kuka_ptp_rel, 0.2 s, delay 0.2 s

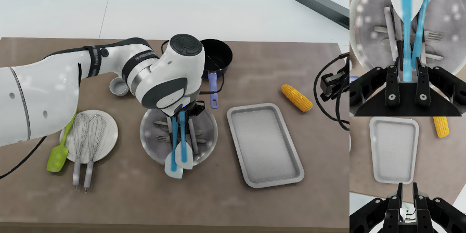R joints 15 -21 -11 -120 -5 100 -7, 450 -385 314, 0 0 -100, 24 -97 0, 20. L joints -9 25 -42 -101 21 120 122, 484 -22 100, 0 0 -100, -5 100 0, 35. Camera 143 -4 790, 45 1 -89, 3 -100 0

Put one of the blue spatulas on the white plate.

L: PTP_REL {A1 1.11, A2 0.40, A3 -1.37, A4 0.02, A5 0.78, A6 -0.18, A7 -0.51}
L: GRIP(35.3)
